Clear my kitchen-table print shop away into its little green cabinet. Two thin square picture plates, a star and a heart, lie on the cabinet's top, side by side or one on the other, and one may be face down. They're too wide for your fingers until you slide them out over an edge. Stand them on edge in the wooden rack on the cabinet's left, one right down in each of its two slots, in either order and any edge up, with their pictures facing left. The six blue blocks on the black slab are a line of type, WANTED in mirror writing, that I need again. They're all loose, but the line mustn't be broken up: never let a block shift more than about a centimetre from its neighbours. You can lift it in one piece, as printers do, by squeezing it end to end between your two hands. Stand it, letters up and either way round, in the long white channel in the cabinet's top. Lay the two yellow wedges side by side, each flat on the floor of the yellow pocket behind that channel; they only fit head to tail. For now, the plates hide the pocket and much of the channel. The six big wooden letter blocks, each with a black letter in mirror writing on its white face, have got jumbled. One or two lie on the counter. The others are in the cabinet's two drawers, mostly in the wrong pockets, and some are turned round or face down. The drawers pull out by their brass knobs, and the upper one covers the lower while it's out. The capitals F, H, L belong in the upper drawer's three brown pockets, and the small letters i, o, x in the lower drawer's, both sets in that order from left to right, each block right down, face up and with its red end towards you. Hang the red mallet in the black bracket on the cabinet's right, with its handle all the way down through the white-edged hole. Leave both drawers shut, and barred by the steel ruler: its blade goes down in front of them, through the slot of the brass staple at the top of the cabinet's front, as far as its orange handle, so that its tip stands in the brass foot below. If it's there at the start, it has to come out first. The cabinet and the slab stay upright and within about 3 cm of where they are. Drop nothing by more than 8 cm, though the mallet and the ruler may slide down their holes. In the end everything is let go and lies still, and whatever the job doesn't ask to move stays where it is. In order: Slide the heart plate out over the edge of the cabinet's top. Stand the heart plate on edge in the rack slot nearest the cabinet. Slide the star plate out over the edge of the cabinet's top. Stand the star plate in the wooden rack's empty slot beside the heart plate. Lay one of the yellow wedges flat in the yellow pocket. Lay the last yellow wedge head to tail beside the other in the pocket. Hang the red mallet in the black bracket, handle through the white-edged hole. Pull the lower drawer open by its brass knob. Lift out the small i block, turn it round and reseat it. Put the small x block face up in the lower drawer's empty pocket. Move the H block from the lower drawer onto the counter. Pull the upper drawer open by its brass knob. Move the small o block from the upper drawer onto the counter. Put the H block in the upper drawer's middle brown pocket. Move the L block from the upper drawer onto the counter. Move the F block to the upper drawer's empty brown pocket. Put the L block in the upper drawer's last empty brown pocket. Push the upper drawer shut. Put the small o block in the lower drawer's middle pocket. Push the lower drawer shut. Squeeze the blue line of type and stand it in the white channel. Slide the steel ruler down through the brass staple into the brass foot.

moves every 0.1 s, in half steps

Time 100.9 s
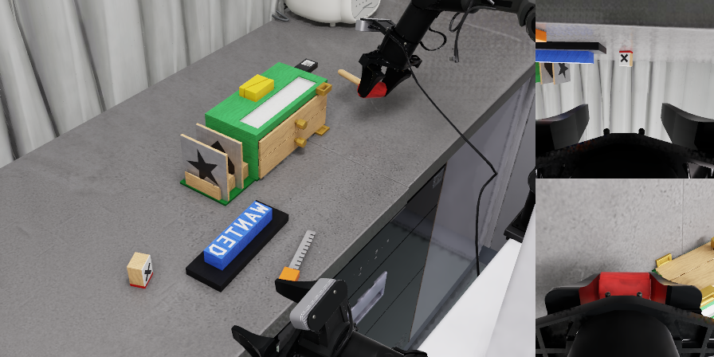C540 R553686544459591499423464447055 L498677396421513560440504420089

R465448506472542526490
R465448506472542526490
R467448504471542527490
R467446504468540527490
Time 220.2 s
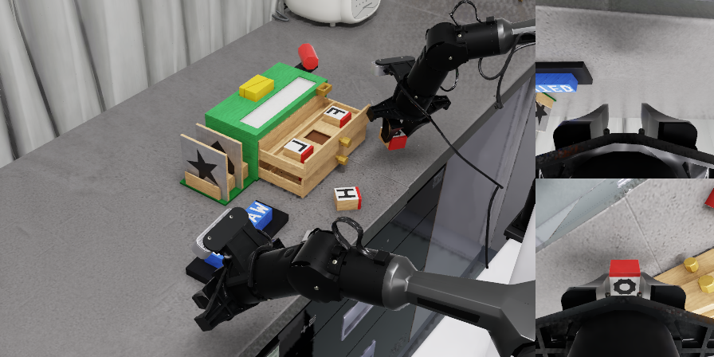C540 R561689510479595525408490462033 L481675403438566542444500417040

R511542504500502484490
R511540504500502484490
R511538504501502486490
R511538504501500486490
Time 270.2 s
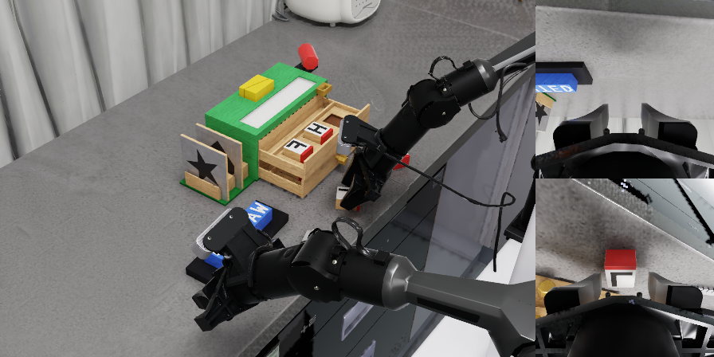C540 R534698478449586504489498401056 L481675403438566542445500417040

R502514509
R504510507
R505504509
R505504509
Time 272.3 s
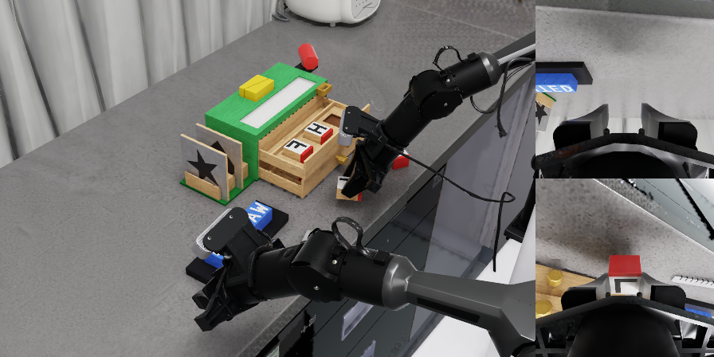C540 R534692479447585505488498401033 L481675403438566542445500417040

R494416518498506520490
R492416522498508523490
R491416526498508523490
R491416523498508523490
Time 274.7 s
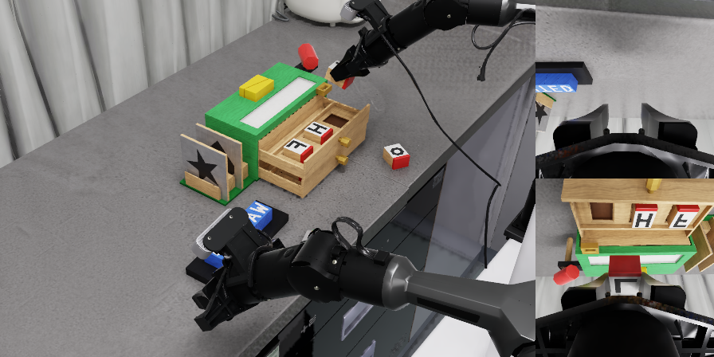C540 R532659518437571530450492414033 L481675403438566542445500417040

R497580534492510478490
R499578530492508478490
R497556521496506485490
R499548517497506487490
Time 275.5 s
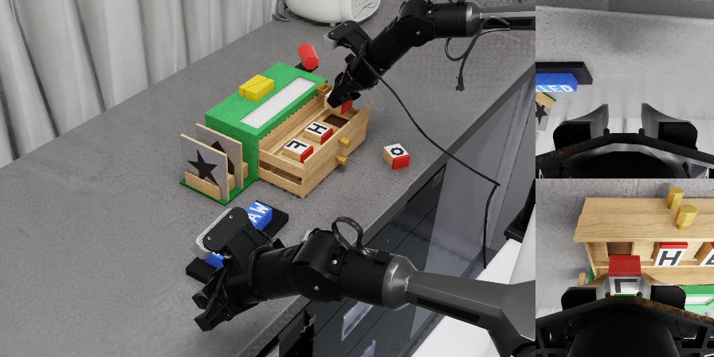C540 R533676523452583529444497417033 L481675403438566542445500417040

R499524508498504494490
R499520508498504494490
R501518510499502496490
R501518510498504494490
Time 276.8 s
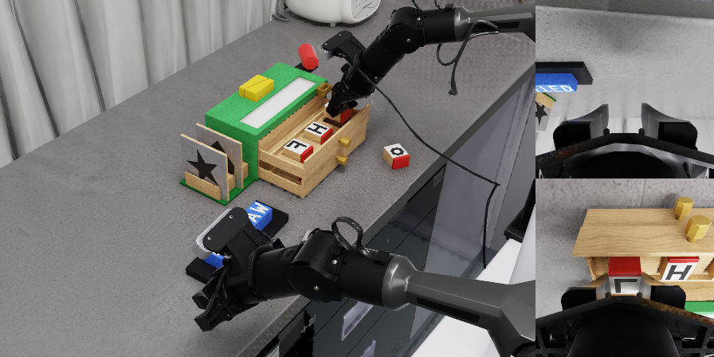C540 R533682525457586528443498418033 L481675403438566542445500417040

hold
hold
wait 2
R500506500
R500512500499500498490
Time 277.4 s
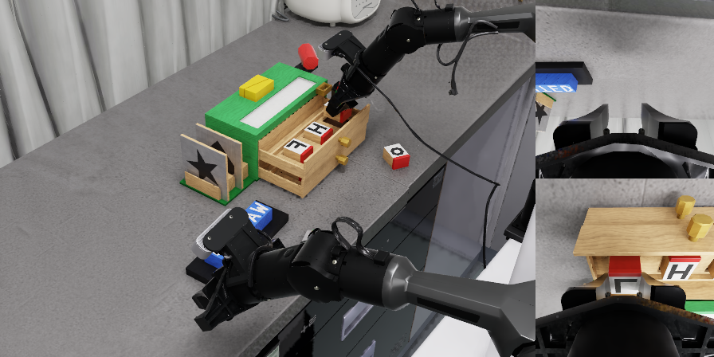C540 R533682525457585529442498418033 L481675403438566542445500417040

R500518500
R500514500
R500510500
R500504500
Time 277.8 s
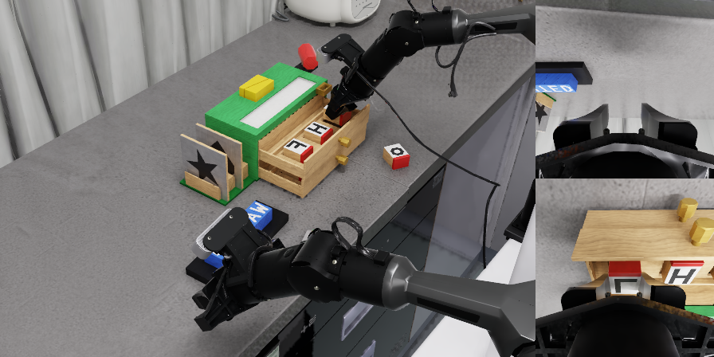C540 R533684525457586529442499418033 L481675403438566542445500417040

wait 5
R502508499
R502516499
R500520500
R497520500
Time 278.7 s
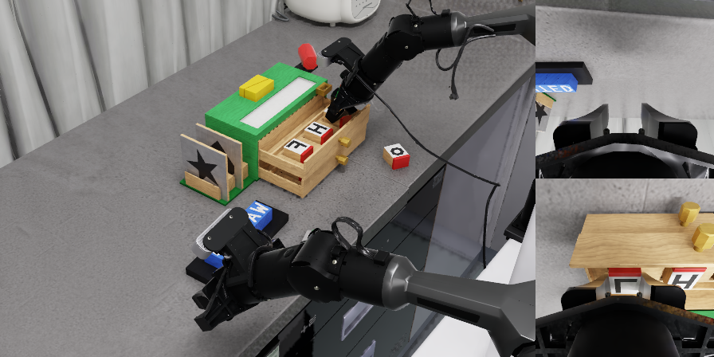C540 R533686525457586528442498418033 L481675403438566542445500417040

R500514500
R500506500
R502504499500498497515
R502504499500498497515
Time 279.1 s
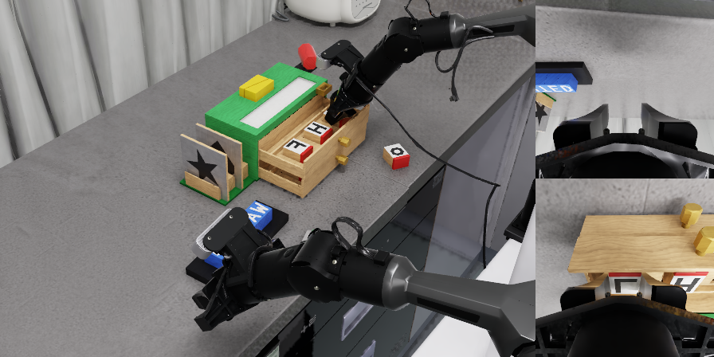C540 R533687525457586528442498418040 L481675403438566542445500417040

R502504499499500498512
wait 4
R505486496
R509470492
R512456490
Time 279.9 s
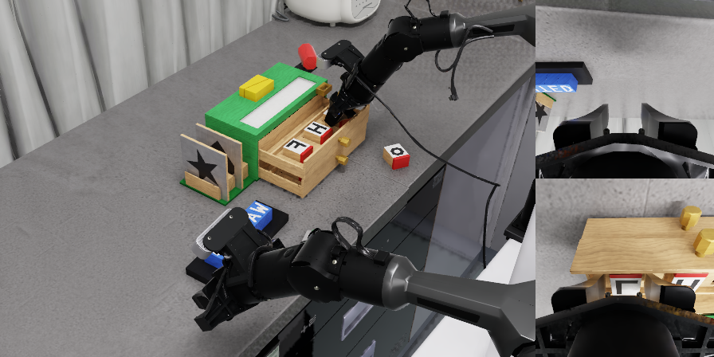C540 R534687525459587528442499419047 L481675403438566542445500417040

R511442488
R508434469
R509434451500496506500
R508436435496496508500
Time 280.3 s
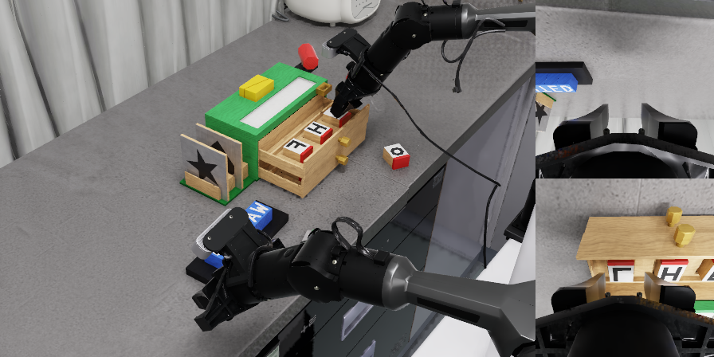C540 R536679520459587527443498418047 L481675403438566542445500417040

R509438433496496508500
R511450429494496505492
R511462426494496502492
R507476447496496501495
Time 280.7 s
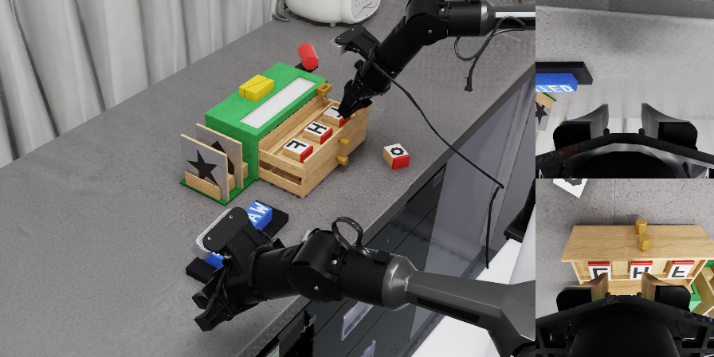C540 R537673509457587523444494417039 L481675403438566542445500417040

R505498459496498495500
R503512469497500490500
R503518469495500488500
R501518476497500490500
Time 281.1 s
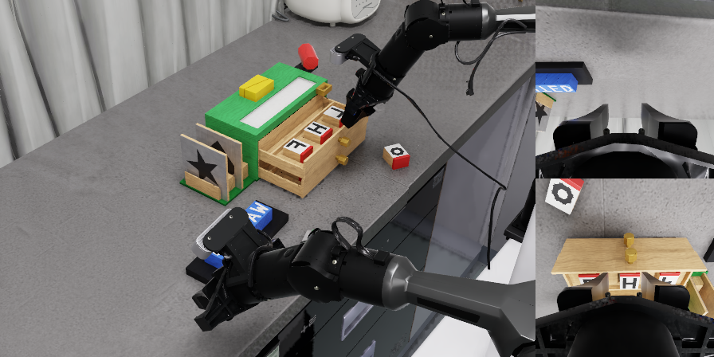C540 R538675503461590520444494417039 L481675403438566542445500417040

R499518483498502488500
R498518486499502490500
R499518490499502490500
R499516493499502490500
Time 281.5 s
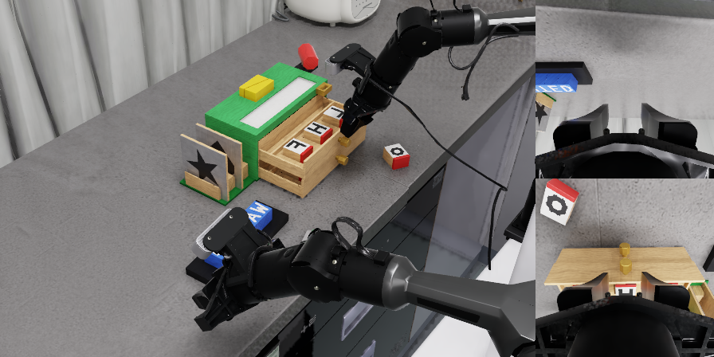C540 R538678501465592519443496418039 L481675403438566542445500417040

R500514494499502490500
R502514493501502492500
R502510493499500493500
R502506496
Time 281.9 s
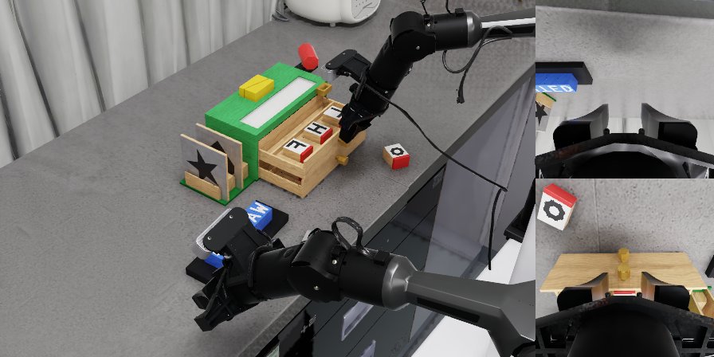C540 R538680500469593519443497418039 L481675403438566542445500417040

R503502497
hold
R503498497
R503498497
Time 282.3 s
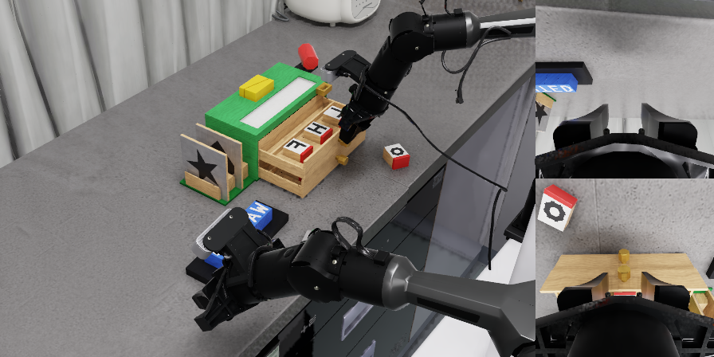C540 R538680500469593519442497418039 L481675403438566542445500417040

hold
hold
hold
hold
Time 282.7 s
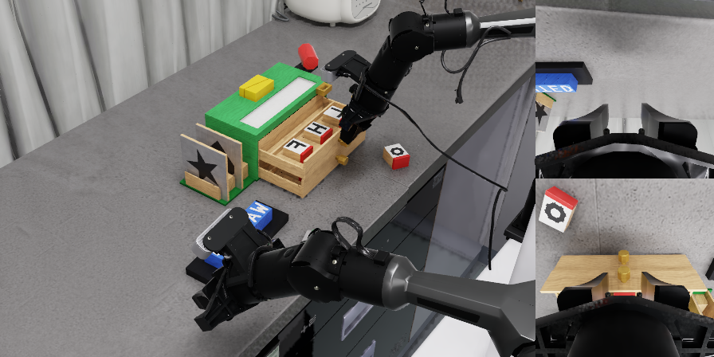C540 R538680500470594518443498418039 L481675403438566542445500417040

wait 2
R494516505
R489530509
R486544512
R487552516500502500500
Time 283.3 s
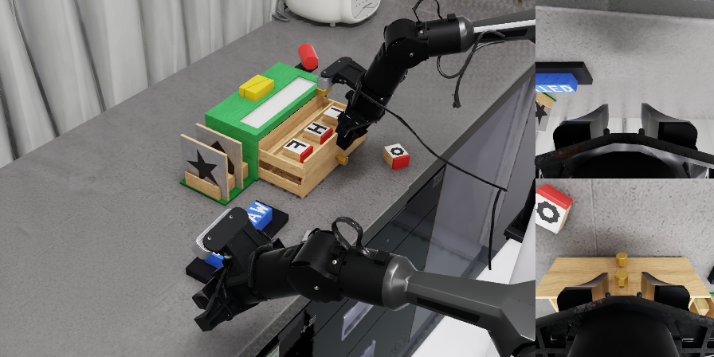C540 R537685500471594518443498418039 L481675403438566542445500417040

R492538515
R496520511
R499504508
R501496507
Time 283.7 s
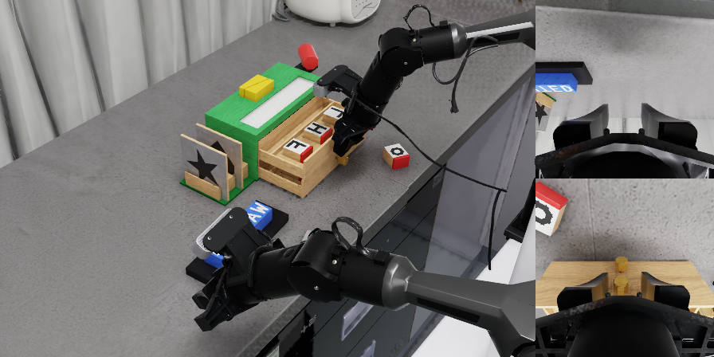C540 R536688501471594518443498418039 L481675403438566542445500417040

R501496507503502503462
R501498507503502503462
R501498507501502502478
R498498501500500503484
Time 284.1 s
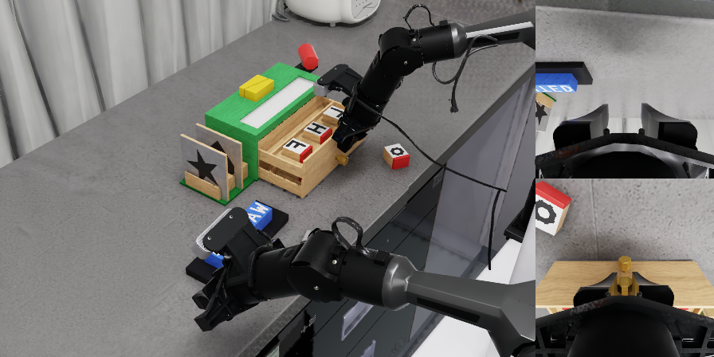C540 R536688502472594519442499418017 L481675403438566542445500417040

R497498500500500503484
R497496500500500503484
R474494516
R452490533501500504490
R433488548
R431486548
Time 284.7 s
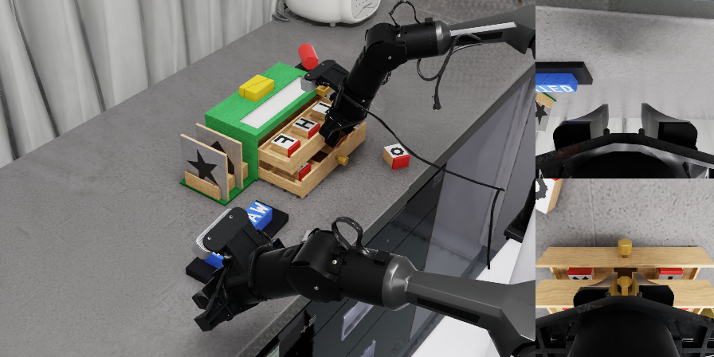C540 R529688507472594519442499418017 L481675403438566542445500417040

R449488535
R458488528
R464490525
R464492525
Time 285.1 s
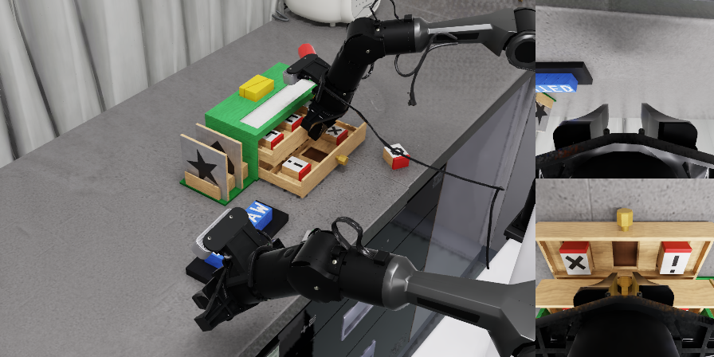C540 R522688512471594519442499418017 L481675403438566542445500417040

R468492521
R473492518
R478492514
R482494513
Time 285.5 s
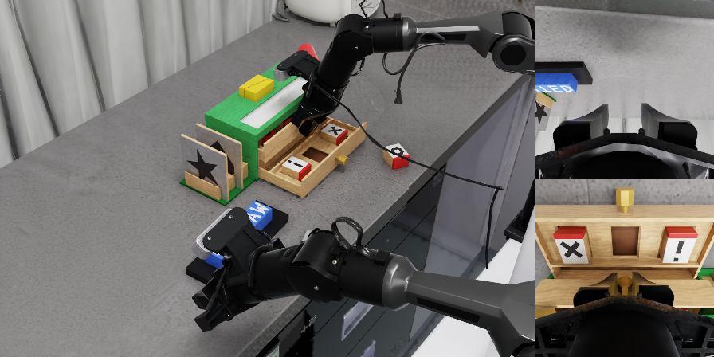C540 R518688515471594519442499418017 L481675403438566542445500417040

R483494511
R483496511
R483496511
R488496507
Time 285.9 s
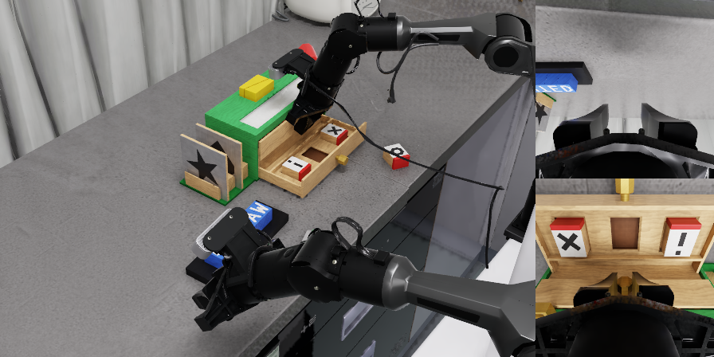C540 R516688516471594519442499418017 L481675403438566542445500417040

R493496504
R493496504
R493496504
R493496504
